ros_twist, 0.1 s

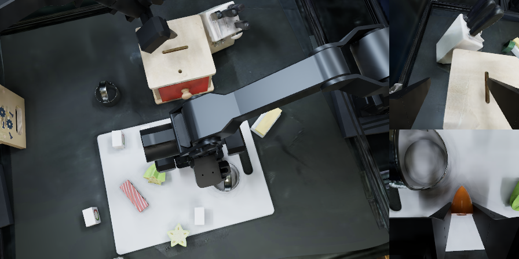R -20 -43 27, -8 5 -100, 0 100 5, 25. L 265 -44 145, 2 -60 -80, -99 -11 6, 86. Camera -119 -11 704, 23 -6 -97, -25 -97 0

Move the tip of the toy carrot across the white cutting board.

right_twist: {linear: {x: -0.006, y: 0.010, z: 0.009}, angular: {x: 0.03, y: 0.00, z: 0.08}}
right_gripper: {position: 0.048}
left_twist: {linear: {x: 0.000, y: 0.000, z: 0.000}, angular: {x: 0.00, y: 0.00, z: 0.00}}
left_gripper: {position: 0.086}
